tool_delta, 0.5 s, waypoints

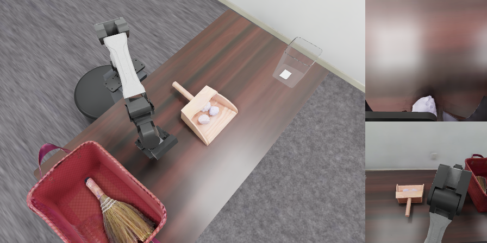R -109 935 370, 25 94 -24, -73 2 -69, 58. Camera 959, 0 89 45, 100 -1 0

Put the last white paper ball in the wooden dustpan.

R503495508503502500484
